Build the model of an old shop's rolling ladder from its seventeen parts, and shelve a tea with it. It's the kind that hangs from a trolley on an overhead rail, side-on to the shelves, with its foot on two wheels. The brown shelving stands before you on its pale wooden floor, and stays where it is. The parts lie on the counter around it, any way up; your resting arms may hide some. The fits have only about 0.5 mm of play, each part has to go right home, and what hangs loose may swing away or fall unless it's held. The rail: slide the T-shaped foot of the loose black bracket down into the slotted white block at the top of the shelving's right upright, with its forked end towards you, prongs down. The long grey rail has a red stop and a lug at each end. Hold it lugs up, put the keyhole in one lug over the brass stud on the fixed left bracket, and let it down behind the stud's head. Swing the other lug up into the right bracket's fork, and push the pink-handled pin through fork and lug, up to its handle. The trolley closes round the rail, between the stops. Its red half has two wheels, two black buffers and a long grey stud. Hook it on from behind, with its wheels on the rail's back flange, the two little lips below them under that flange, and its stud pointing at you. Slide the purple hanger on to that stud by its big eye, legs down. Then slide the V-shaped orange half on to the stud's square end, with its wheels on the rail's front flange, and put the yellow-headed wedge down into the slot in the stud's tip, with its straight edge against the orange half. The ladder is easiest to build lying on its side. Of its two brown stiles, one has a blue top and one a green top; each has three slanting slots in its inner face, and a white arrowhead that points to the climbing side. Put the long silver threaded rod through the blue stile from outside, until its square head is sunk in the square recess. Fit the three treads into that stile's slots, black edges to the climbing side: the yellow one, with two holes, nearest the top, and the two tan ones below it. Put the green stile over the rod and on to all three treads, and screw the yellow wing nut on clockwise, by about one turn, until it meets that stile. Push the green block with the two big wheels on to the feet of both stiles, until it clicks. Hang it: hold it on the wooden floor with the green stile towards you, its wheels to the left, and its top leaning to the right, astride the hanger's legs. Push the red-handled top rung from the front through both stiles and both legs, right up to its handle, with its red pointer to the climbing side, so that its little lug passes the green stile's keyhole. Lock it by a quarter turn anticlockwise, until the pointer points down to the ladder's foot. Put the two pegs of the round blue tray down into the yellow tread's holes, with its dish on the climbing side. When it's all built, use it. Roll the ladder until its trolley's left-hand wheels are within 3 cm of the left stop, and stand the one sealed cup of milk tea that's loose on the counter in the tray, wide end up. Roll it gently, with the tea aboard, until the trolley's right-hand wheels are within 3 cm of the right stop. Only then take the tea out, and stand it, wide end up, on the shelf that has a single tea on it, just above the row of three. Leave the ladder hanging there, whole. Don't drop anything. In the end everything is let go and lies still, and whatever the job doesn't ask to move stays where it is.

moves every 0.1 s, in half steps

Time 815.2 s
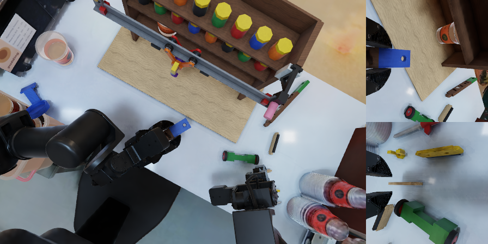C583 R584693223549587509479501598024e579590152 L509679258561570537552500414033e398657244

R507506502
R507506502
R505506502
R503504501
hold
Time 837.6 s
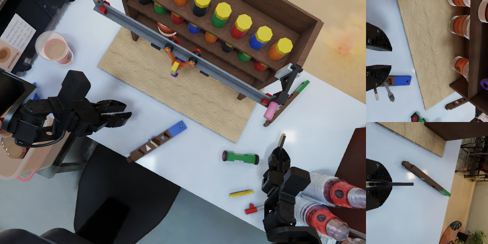C583 R597690243538562569592481466006e562615123 L474675272566573518556468424023e353630251

R458484483503498467495
R452482483504498469495 L525494487492500496500
R447484481504498469495 L548488474485500493500
R449488482503498473495 L563482467481500490500
R452494485503498480495 L565482467481498490500
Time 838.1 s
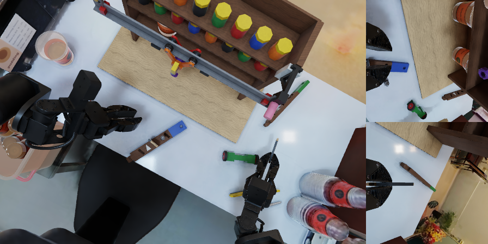C583 R587684239554545571583455466006e558615118 L483672267570571511555457428023e360637251

R455492486504498482495 L566482466480500490500
R467498490503498490495 L543488478487500492500
R465498491502498489495 L542488481487500494500
R463490490504498482495 L556486472483500493500
R449492488504496482495 L566480466480500492500
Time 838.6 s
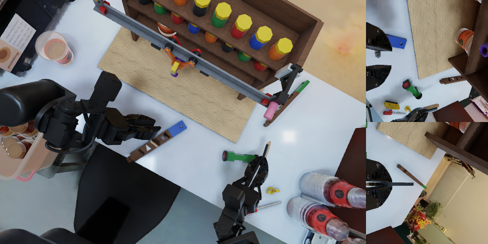C583 R579681236559533574575443465006e556618117 L497669259574567501552443436023e372645252

R465496491502498489495 L545486478486500496500
R461498491502496489495 L545486478486500496500
R452488491504496482495 L556484474481500494500
R440494487502496482495 L566482464478502493500
R458496494502498489495 L543488478486500496500
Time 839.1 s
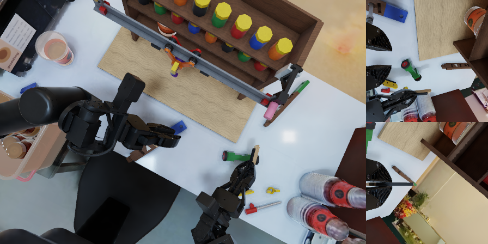C583 R568678234561522576566433466006e552621115 L510665253577563491549432446023e385650252

R455496493502496489495 L545488478487500498500
R444490490504494482495 L556486474482500498500
R431494486502494482495 L566482464478502497500
R452498491500496489495 L545490478485500499500
R451494492502496489495 L545494478485500499500
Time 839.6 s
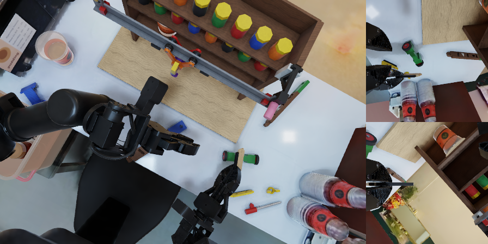C583 R556675231560510579557425467006e548626115 L523662246578560481548424457023e398653252

R444488490504496482495 L551496476481500500500
R440498487502496487495 L552494473481500500500
R452498489500496489495 L542496481485500499500
R475500494501498496495 L531504487491500499500
R491504499 L525512491e512490515
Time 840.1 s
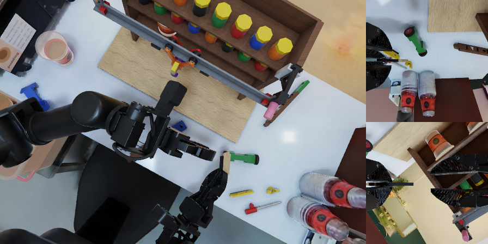C583 R545673229559503581550420467006e544629114 L533662242578557474548419467023e407654250

L521512493e507488521
L513512495
L511508496
L511506496
L511504496e503490516
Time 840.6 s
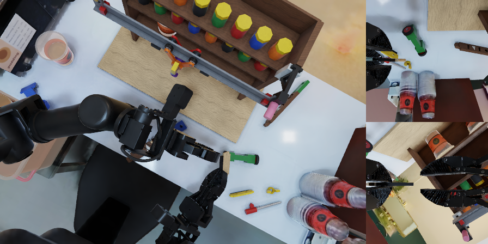C583 R545674229559503581550420466006e544630114 L537665240578557474548419467023e408653252

L509504497e503488520
L508506497
L507506495
L506502498
hold
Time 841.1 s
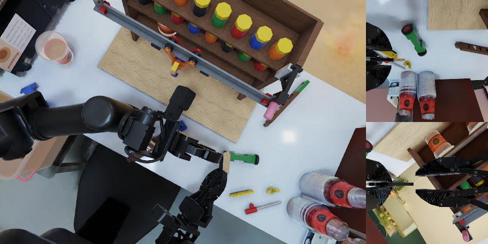C583 R545674229559503581550420466006e544630114 L538666240578557474548419467023e409652254

Le500492511
Le500494511
hold
hold
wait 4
L516508492498502501500
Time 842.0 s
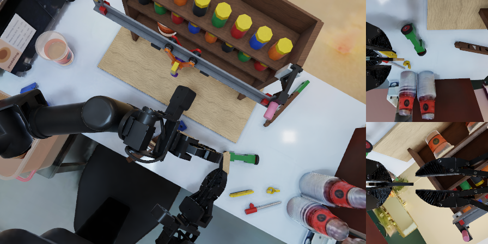C583 R545674229559503581550420466006e544630114 L539666240578557474548419467023e409651256

L527516486
L519516489
L516516492501502502500e513490512
L518514496e514488516
L515514495
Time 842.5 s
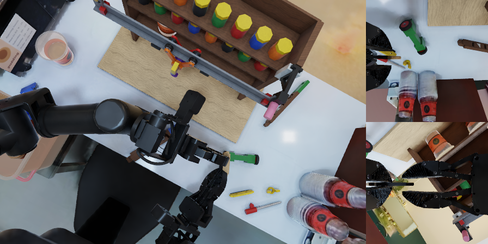C583 R545674229559503581550420466006e544630114 L544669237577557472548419467023e413649257

L513512495
L511510496
L508508499e505490513
L508506499e504488518
L506508500
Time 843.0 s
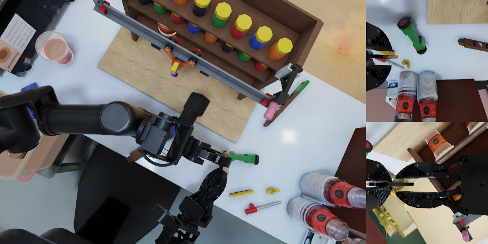C583 R545674229559503581550420466006e544630114 L547671237577557472548419467023e415648258

L508508497
L508508497
L504504499500500500477
L503502501500500500477e501494508
L503502501502500499486e499494509
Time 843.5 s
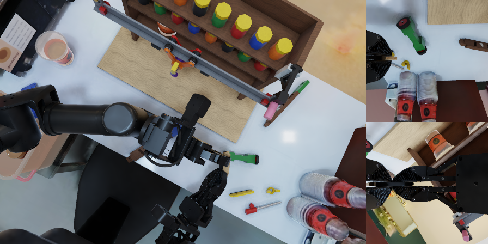C583 R545674229559503581549420466006e544630114 L547672236577557472548419467006e416648259

hold
hold
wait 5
R498500501500500500514
R498500501500500500514
R500500500500500500511
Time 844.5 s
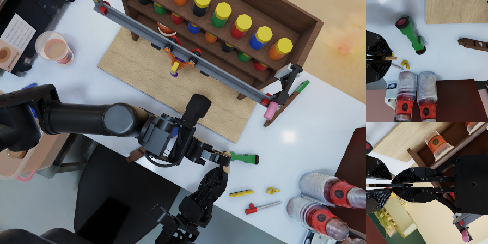C583 R545674229559503581550420467016e544630114 L548672236577557473548419466006e416647259

R504500499499500498505
hold
hold
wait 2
R489500481
R477500464
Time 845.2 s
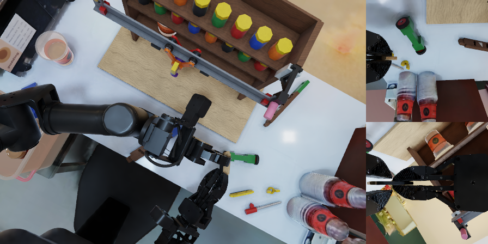C583 R545673228559502581549420466018e544629114 L548672236577557473548419466006e416647259

R466504453 L479486507
R464504453 L460472514
R494508466485498495500 L457468515
R526512476475498490500 L459470510503502497496e460488520
R545508482471498483500 L471488495513512489496e465486521
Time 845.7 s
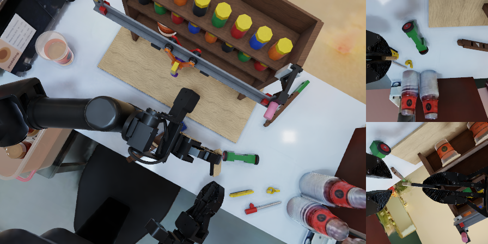C583 R543675218559509581545413477018e546623111 L539666238578556472545419464006e408646263

R547510483468500482500 L482506485524518483496
R545508484468500482500e520476502 L479516476525522481496
R544508487467500480500 L473514478525522481496
R542508487466500480500 L461518484526520482496
R540506492466498482500 L454516484526522482496
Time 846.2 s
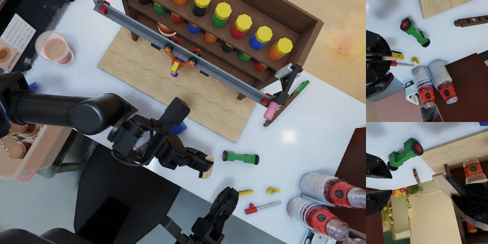C583 R555678214561524576528404507018e552618113 L532668234582548469521424439006e399643265

R533504497469496485500 L439520490526520484496
R527504499470496487500 L430518495526518484496
R516502503480496492500 L447514495516512490496
R511500507483494495500 L448514497514510493496
R510506505477492495500 L436514499520512491496
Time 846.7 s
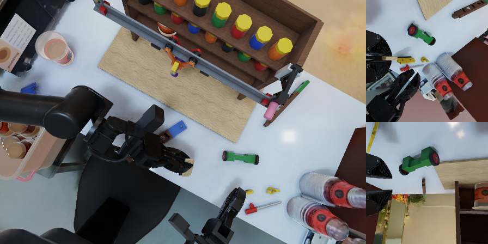C583 R560680214560536571520407531018e559615119 L518672233583545467504436423006e383639266

R511502507477492495500 L429518502520510491496e425480486
R508502510478490499500 L430514501518512491496e428478483
R505502513479488501500 L429514504518514491496
R505500513479488501500 L429514510520512491496
R499502515476486504500 L429516508522516490496
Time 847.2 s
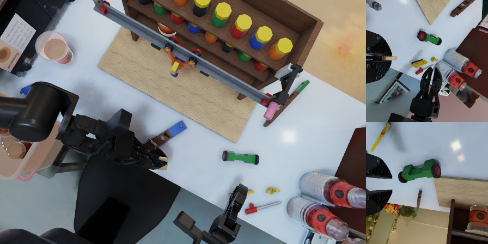C583 R562682216553552567517416552018e567609127 L500675235583543465488452413006e366631263

R498502518472484506500 L427520504525520491496
R498500513482488504500 L451514505515514495496
R498502511480488505505 L461514503515516495496
R495506515471484508505 L457516509522524490496
R498502518468482507500 L460522512525528491496
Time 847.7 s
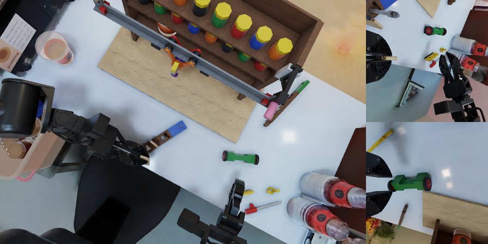C583 R559685219540571558514433573022e571600130 L487679237579544458468471410006e357623262

R502500516470482506500 L469522513523528492496
R505498515472482504500 L481518513523530492496
R506498511468484501500 L486520515523528494496
R510498503469486496500 L496514514523528492496
R511500500469486492500 L498514513522528490496
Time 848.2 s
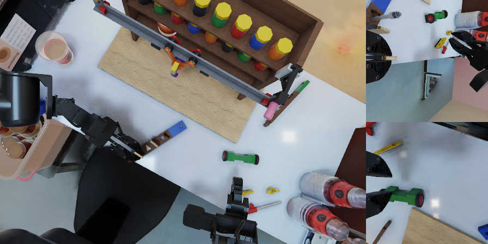C583 R559686219530587540504457590023e573593131 L483683240570548448445491417006e359623264

R514504486470486487500 L501520510516520492496
R516506479471488485500 L500528506509510497496
R520510467470490481500 L500540500504504499496
R520510467471490478500 L499548498
R520512461472490480500 L496532495
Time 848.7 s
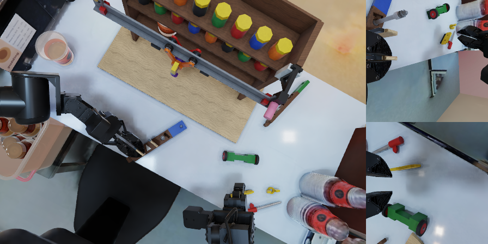C583 R563687212542589518489485598023e573599134 L484691241567550445437500422006e363627264

R516514462475492483500 L497510497
R513510470483494487500
R508516487492496494500 Le500508494
R508522493 Le500508494
R509522497
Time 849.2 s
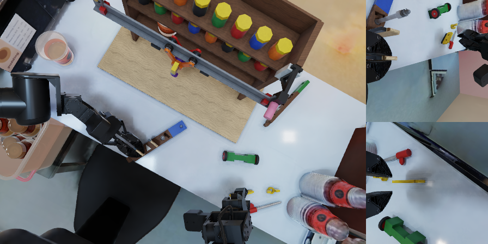C583 R567690207549586509484499599023e573601134 L484692241567550445437500422006e362628263

R507518495496500501500
R506514498
R507510502
R507508502
R506510500499500498500e497512497
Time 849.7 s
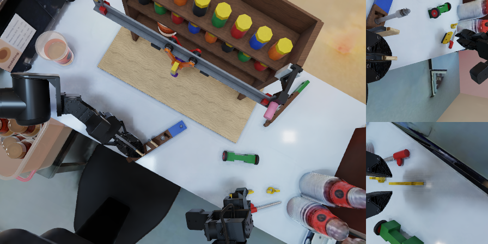C583 R568694206549587508484500599023e573602134 L484692241567550445437500422006e362628263

R506510500e495514498
R501510497
R502506499
R500502500
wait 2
R507516502 L500504500
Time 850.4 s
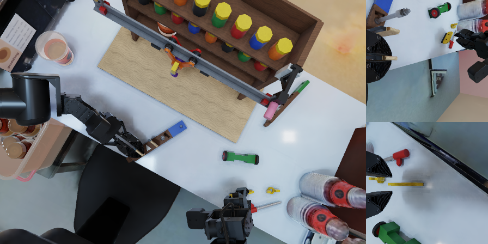C583 R569695206550586508484501599023e572604134 L484692241567550445437500422006e362628263

R516530503 L502508499
R520538502 L502510499
R519538500 L500510500
R515532499 L498512501
R512526498 L500512500
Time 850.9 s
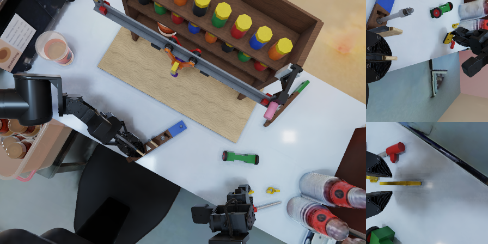C583 R573702207550586508484500599023e571606134 L484694241567550445437500422006e363629263

R504516499 L499512498
R501508497 L498514501
R499504498500500500477 L498508501
R499502498500500500477
R499502498500500500485
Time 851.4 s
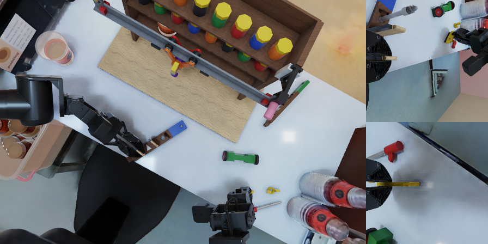C583 R574704207550586508484501599006e571607134 L484696241567550445437500423006e364630263

R499502498500500500495
R497502499500500500495
R497502499500500500495
R497504499
R497504499
R499492498
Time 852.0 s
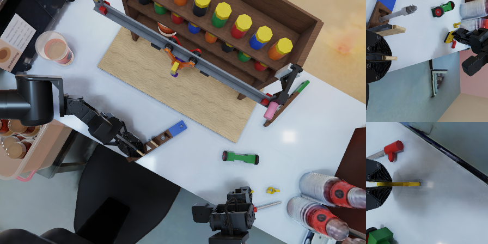C583 R574704207550586508484500599006e571607134 L484696241567550445437500423006e364630263

R499480496
R500466500
R501464504
R503468503
R503482501
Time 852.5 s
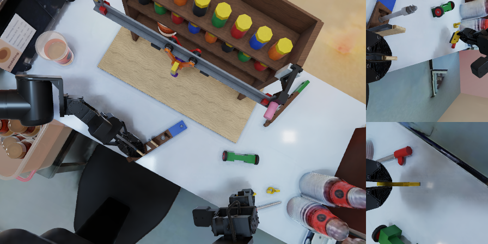C583 R574697206550586508484501599006e572602134 L484696241567550445437500423006e364630263

R501486502
R501484502
R503484503
R503486503
R501488502
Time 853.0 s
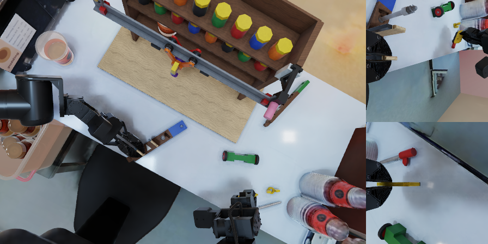C583 R574694207550586508484501599006e573600133 L484696241567550445437500423006e364630263

R501488502
R501488502
R503488501
R501492502
R501496502
